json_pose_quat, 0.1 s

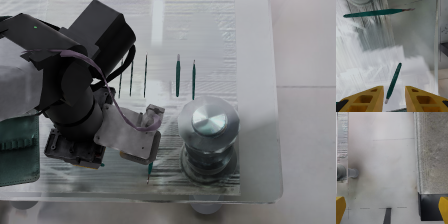R 279 -357 306, 49 0 -87, -2 -100 -1, 94. L 257 147 63, 4 -3 -100, -98 18 -4, 20. Camera -5 1 696, 44 7 -89, 3 -100 -6
{"right": {"position": [0.279, -0.357, 0.306], "rotation": [0.003, -0.967, 0.014, -0.253], "gripper": 0.094}, "left": {"position": [0.257, 0.147, 0.063], "rotation": [0.005, -0.642, 0.767, -0.021], "gripper": 0.020}}

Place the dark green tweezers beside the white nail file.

{"left": {"position": [0.268, 0.152, 0.072], "rotation": [0.001, -0.823, 0.567, -0.027], "gripper": 0.022}}
